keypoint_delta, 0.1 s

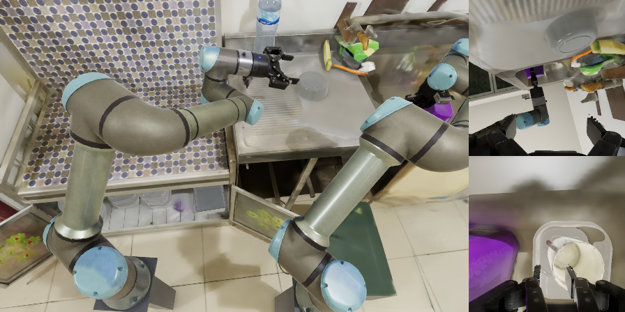R 762 841 767, -2 100 1, -100 -1 -6, 34. L 220 609 738, 95 25 18, -12 -24 96, 88. Camera 984, 2 84 54, 100 -2 0

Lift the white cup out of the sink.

R498504500506499500497500500 L500500500501501496499499504
